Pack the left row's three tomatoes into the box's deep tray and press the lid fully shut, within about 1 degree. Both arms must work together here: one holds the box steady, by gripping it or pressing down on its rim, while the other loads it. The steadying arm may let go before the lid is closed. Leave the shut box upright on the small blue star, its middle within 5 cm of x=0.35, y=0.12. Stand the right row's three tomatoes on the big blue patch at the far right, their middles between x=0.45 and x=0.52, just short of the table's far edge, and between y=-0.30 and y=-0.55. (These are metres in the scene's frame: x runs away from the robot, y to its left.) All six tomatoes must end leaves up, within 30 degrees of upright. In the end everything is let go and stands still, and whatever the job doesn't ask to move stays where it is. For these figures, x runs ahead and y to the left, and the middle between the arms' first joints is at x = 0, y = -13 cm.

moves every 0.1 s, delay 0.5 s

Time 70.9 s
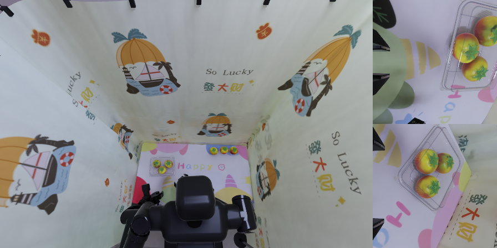C563 R475832299452564560578500562088e577779230 L441834271535583544591459504031e414743178

hold
hold
hold
hold
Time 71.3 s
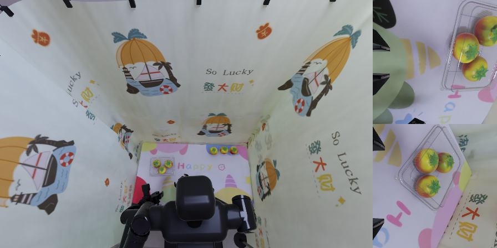C563 R475832299452565560578500562088e578779230 L441834271535583544591459504031e414743178

hold
hold
hold
hold
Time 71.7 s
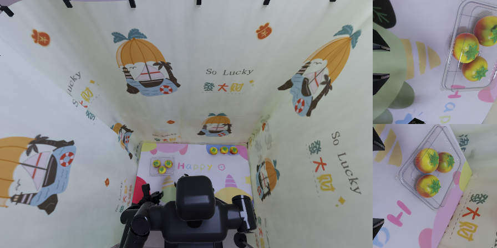C563 R475832299452565560578500562088e578779230 L441834271535583544591459504031e414743178

hold
hold
hold
hold
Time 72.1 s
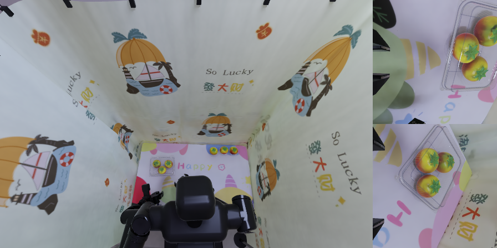C563 R475832299452565560578500562088e578779230 L441834271535583544591459504031e414743178

done
